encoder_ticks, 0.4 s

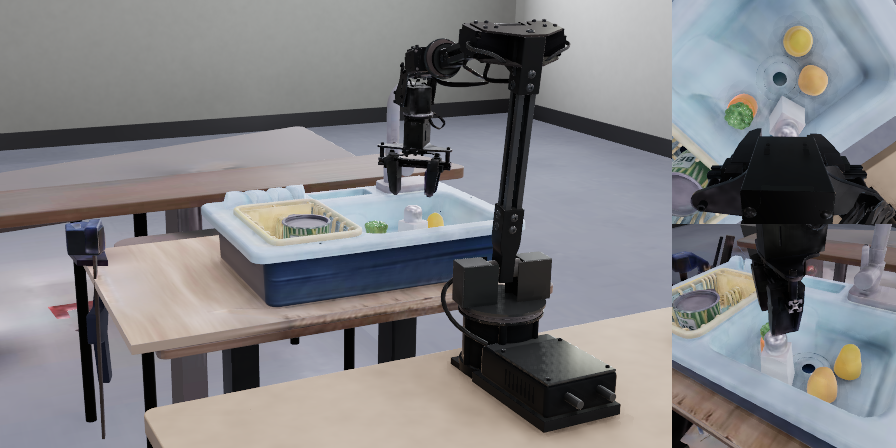R joints -8 -8 21 -1 76 34, 267 -32 132, 1 0 -100, -67 -75 -1, 38. Camera -860 599 450, 87 -40 -28, -42 -91 0
1959,1955,2290,2038,2912,2433,38

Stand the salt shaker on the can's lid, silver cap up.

1960,1975,2347,2038,2849,2436,38
